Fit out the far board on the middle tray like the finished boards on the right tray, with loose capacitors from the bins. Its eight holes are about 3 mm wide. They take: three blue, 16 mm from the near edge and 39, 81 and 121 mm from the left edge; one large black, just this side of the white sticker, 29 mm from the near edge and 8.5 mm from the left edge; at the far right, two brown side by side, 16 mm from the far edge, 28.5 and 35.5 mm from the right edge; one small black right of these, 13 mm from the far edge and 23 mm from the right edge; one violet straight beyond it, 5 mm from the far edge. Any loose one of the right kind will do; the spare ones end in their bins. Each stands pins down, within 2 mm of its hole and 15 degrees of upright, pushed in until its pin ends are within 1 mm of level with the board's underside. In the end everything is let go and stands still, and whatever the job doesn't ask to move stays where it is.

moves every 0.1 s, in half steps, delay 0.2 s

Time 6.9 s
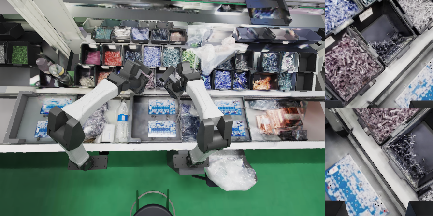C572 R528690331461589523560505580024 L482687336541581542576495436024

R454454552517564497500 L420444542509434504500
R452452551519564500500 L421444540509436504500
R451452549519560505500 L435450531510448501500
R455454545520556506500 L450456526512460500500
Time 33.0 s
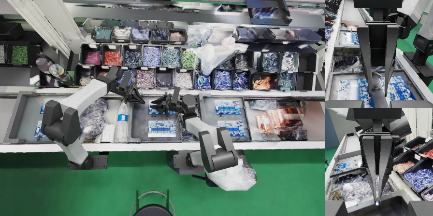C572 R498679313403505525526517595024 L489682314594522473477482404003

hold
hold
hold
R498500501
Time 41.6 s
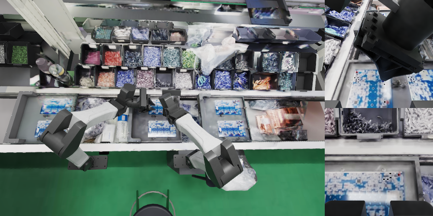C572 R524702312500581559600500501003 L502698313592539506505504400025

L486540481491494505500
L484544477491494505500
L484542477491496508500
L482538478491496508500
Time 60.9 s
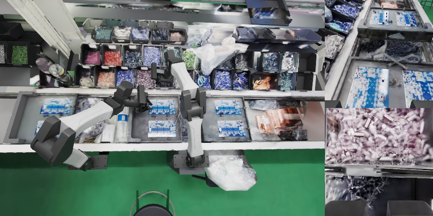C572 R520710366465592515497483598001 L498690312589545509511498401025

R500504496 L480440517504492500500
R500504496 L480442517506492501500
R500504496 L476446518506492501500
R502504496 L471450518506490501500
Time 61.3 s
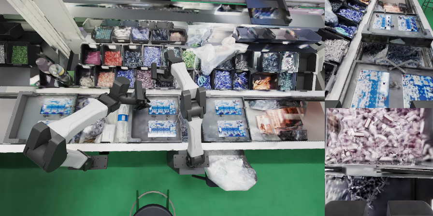C572 R520710366465592515497483598001 L496682312588546511514497401025

R501502497 L465458519505488504500
R501500497 L460466523505488504500
R501486497 L455470526506486506500
R500474500 L450476526504484507500
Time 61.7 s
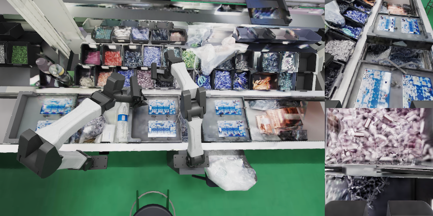C572 R520710366465592515497483598001 L491675313587547515518497402025

R500444500 L449478524504484507500
R496414509 L449480524506484506500
R493412523512502504498 L463484520506488506500
R482402520516502507498 L468488517505490504500
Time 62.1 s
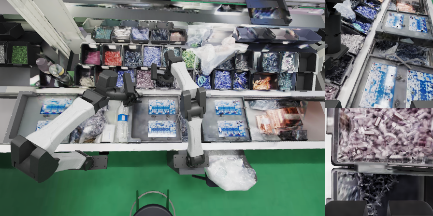C572 R521709362466594509496489599001 L483672315584551521526497404025

R478396502512502504498 L469492515503490505500
R471376499513502506498 L462492514503490505500
R469380507519502507498 L468492513503492505500
R462378503521500508498 L471492511505492504500
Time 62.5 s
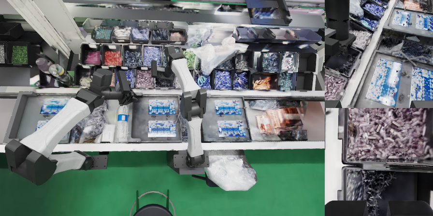C572 R521702362467594507496491599001 L478670316581553525531497405025

R461376486520502509498 L473494510503492505500
R456360478521502511498 L469496507503492505500
R452346476523502511498 L466498507503490505500
R445364461521502511498 L464502506501490506500
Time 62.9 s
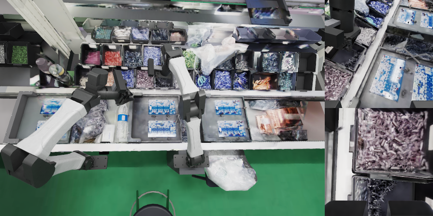C572 R516695359466594507494491599001 L474669317579554528535498406025

R440390452519502512498 L459506502500490507500
R439414439512502509498 L455514500497488507500
R444444429504502507498 L456516497498488508500
R449462428503502508498 L457520491495490508500
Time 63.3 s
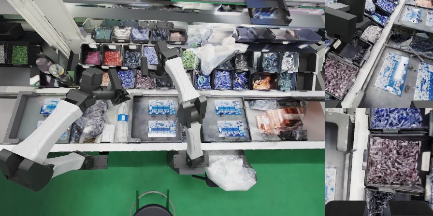C572 R507684353463593510491485599001 L469667317577555533540499408025

R453468428501504506498 L457530487494490509500
R467460447504504507498 L465534489494492509500
R468458449507504507498 L465538486494492509500
R469460442507504507498 L463536485494492509500
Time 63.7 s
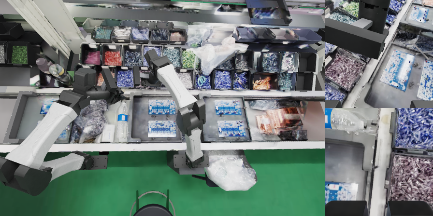C572 R499686341464593505488490599001 L464666317574556537545501411025

R466466429504504507498 L456536482491490508500
R469462446505504509498 L465532486493492507500
R472466444505504509498 L467534485493492507500
R475470440505504509498 L466534483491492508500
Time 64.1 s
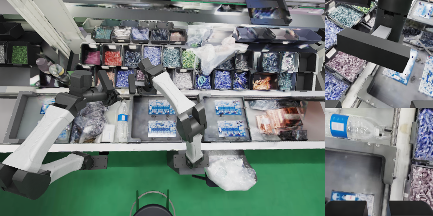C572 R494689331464593502486492599001 L459667316571558540548501413025

R476474428503504508498 L460536480491490508500
R475466445505502509498 L467534485493492507500
R479472452504504507498 L472534485493494507500
R483480454504504507498 L473534484491494508500
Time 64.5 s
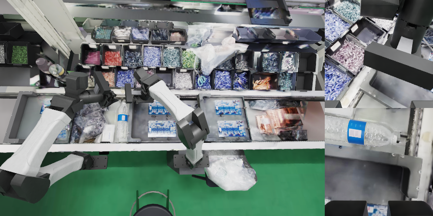C572 R491692320464593500484494599001 L455667314568560542552501415025

R486488443500504504498 L472536482491494508500
R485492438500504504498 L471534483493494507500
R486494447500504504498 L472534482493494507500
R490492457500504504498 L475534483493494507500
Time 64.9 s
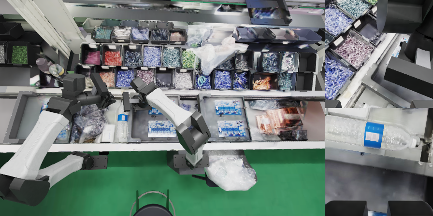C572 R489697310466594496482498598001 L452668312566561544554501416025

R490490469503506505498 L479534485491494505500
R491486477503506505498 L480534487491496505500
R489476486504506507498 L483534487491496505500
R487474494507504507498 L484534486491496505500
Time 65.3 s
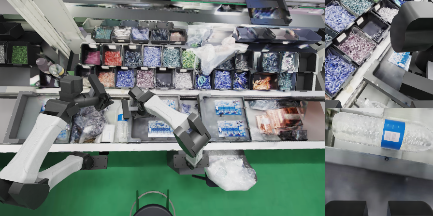C572 R489704302469595492481502598001 L449668311564562545556502417025

R486476500508504509498 L484534486491496505500
R487478501508504509498 L484534486490496504500
R488478503508504509498 L485534488490498504500
R489478505507504507498 L486532490490498504500
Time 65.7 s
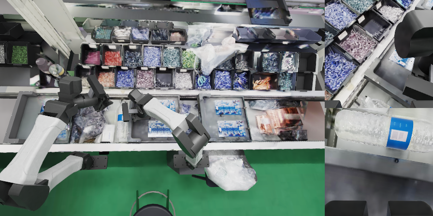C572 R489706300469595491481503598001 L448668311563562546557503418025

R488480503507504507498 L488532489490498504500
R487478506507504507498 L491530489490498504500
R489476505505504509498 L491530489492500503500
R489472505505504509498 L492530491493500504500
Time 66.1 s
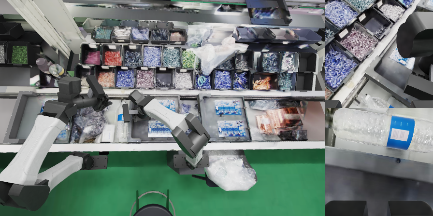C572 R489708300469595492482502598001 L447669310563563546558502419025

R489472505504504507498 L493526493495500503500
R487470506504504507498 L497514495
R487470506504504507498 L497508499
R487470506505504509498 L498504501
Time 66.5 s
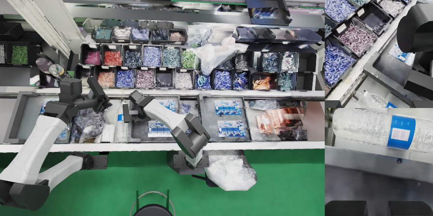C572 R489709300469595492482502598001 L447671309562565544558501419025

R487472506505502509498 L498504501
R489476505506502506498
R492488503
R495494503
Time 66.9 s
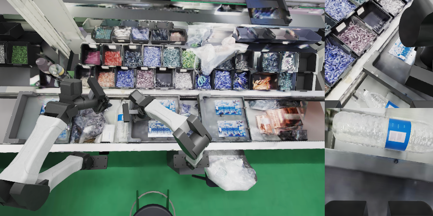C572 R488706300467594494483500599001 L446672309562565544558501419025

R496496505
R497496507
R497496507
R496498505
R498498504
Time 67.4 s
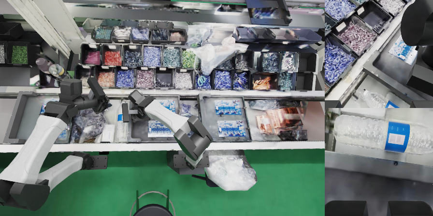C572 R488705300466594494484500599001 L446672309562565544558501419025

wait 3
R501502502
hold
R503510501
R503514501
R506520499
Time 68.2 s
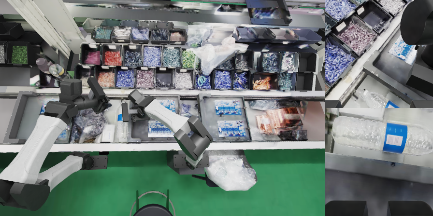C572 R487705300466594496484499599001 L446672309562565544558500419025

R510526494
R514530492495498496498
R517534489493498493498
R519536486491498494498
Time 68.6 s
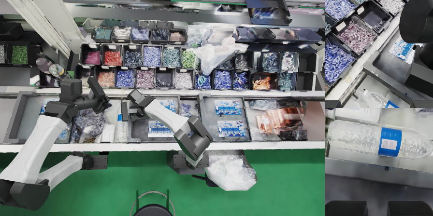C572 R485704302463593498484495599001 L446672309562565544558500419025

R521538485490500492498
R520538483490498492498
R521538480490498492498
R521538480490498492498
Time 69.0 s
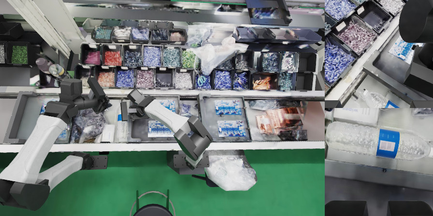C572 R485704303462593499484495599001 L446672309562565544558500419025

R522538482490498492498
R522536482490498492498
R517530485491498494498
R511522491494498494498
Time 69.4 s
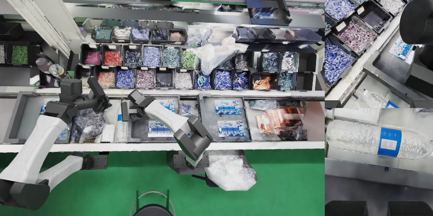C572 R486706302463593498484496599001 L446672309562565544558500419025

R506512494
R502504499
R503504498
R503504498
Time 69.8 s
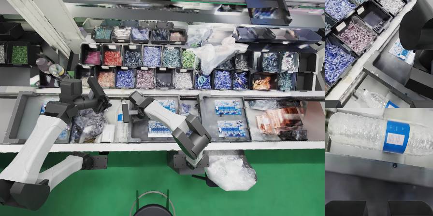C572 R487709301465594496483498598001 L446672309562565544558500419025

R502504499
R503504498
R502504499
R502504499
R502504499
R502504499
R502504499
R502504499499502498514
R502504499499502498513
R502502499499502498511
R500502507
R500502507
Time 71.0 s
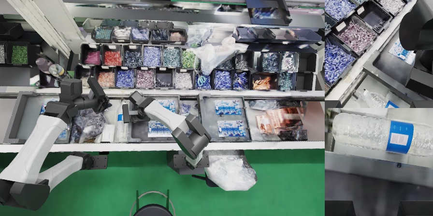C572 R487709299465594493482501598015 L446672309562565544558500419025

R501500509
R501498509
R499496510
R499478510
R500460512506502501500
R505432520510508508500
R505406535517512516500
R500394542520514521500
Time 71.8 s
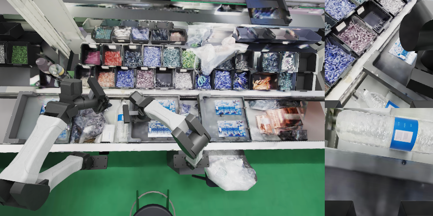C572 R489709298468594490482504598015 L446672309562565544558500419025

R507384552524522527500
R520386558523532530500
R521404548519530526500
R532416541516534526500 L507500500498502501494
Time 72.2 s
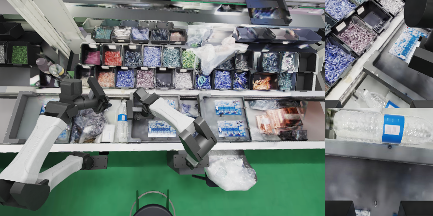C572 R493701302464593496490501600015 L446672309562565544558500419025

R543426535514536527500 L513500502497504502494
R535438526512530523500 L513498502
R542434526514532522500 L540494504494512509500
R545432524514536527500 L568488503491520515500
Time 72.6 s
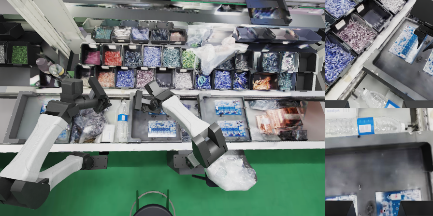C572 R501693309456590507509497600015 L446674309561567543558499419018

R538438519514530522500 L560480510496518512500
R538438519515530521500 L561476511500516514500
R537440515515528521500 L569478505499518517500
R542442511513530520500 L576482505499520517500
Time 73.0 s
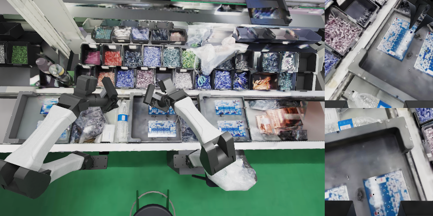C572 R510689312452586517526495596015 L454676308560574531550496413018

R544440515515530521500 L576492498497520518500
R543438513518530522500 L574500494498518520500
R543442509517530520500 L575502491500518519500
R544444506517532520500 L568516488501518516500
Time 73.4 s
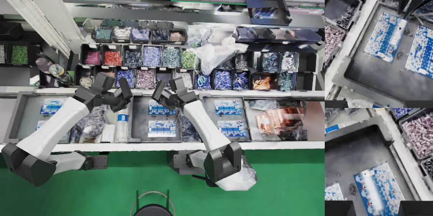C572 R518685314449582527541495591015 L465678307554582519538496408018

R545446505515532521500 L564526489502516515500
R546450502514530519500 L557530490502514515500
R540460504513528518500 L552538496505510511500
R533468503511524514500 L546544502506508506500
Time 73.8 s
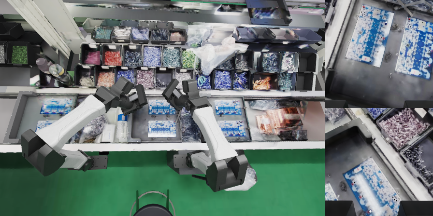C572 R527681315449577539557496582015 L475685303546588510527497404018

R528474499508522514500 L535546500505506504500
R522474501509518511500 L521548489500504507500
R511470503511512510500 L512550481498504508500
R504468502511508507500 L510544482499502506500
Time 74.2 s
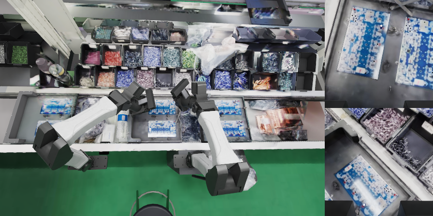C572 R534682315451574545567500574015 L482692303545589510521500402018

R501468502512506504500 L508536483498502504500
R501468502512504504500 L508530483
R502468503512504504500 L509526485498502504500
R502468503512504504500 L509522485
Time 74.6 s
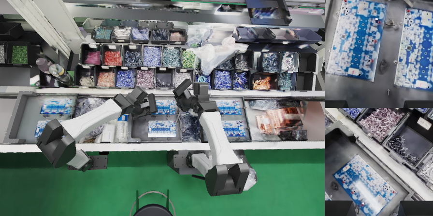C572 R535682315451574546570502572015 L483699302543590509520501402018

R502468503512504504500 L508522486
R500468504514504503500 L507520489498502504500
R499468503514504503500 L506518487
R499470503513504502500 L509518488
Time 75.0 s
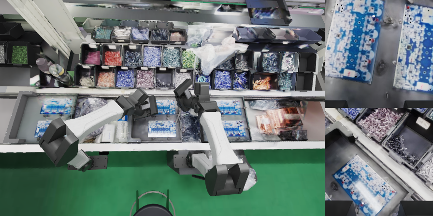C572 R535682315450573546570502571015 L483702301542590509519501402018

R499468503513504502500 L509512488
R500472504511502503500 L507508489
R499484503507502500500 L505506490
R501494502 L506504491
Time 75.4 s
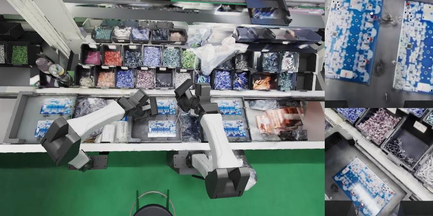C572 R535679315450571550571500570015 L483704301541591509518501402018

L505504490
L506504491
L505504492
L504504495
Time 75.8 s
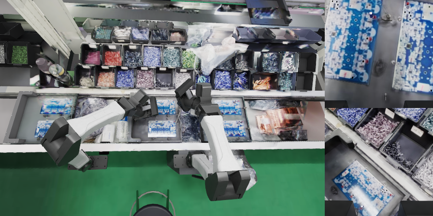C572 R535678316450570551571499570015 L484704300541591508518501402018

hold
hold
hold
hold
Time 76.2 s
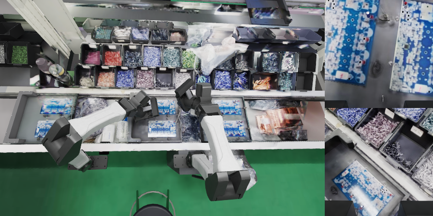C572 R535678316450570551571499570015 L484704299541591508518500402018

L503500501
L504500500
L512504497
L517506497500502500500
L520506497
L517502501
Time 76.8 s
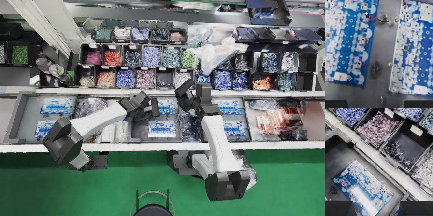C572 R536678316451570552572499570015 L485705299540591507518500402018

L520496506
L523494507504502495500
L524494509
L521490508
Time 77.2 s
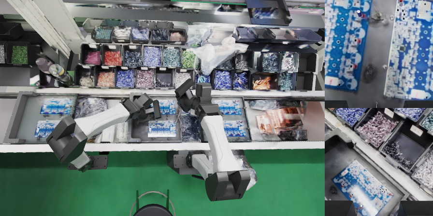C572 R536678316451570552572499570015 L486708297539592506517499401018

L517490508
L516486511
L515486512
L513484513
